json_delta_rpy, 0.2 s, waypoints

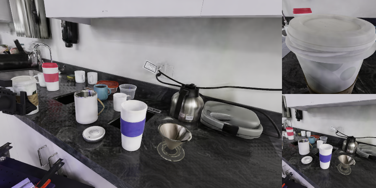R 270 240 28, 93 33 -16, 33 -94 -3, 73. Camera 20 -492 348, 83 45 -34, 50 -86 8

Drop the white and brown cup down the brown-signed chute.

{"arm": {"position": {"x": 2.4, "y": -2.2, "z": -6.4}, "rotation": {"roll": -2.0, "pitch": 0.5, "yaw": 0.4}, "grip": 1.00}}
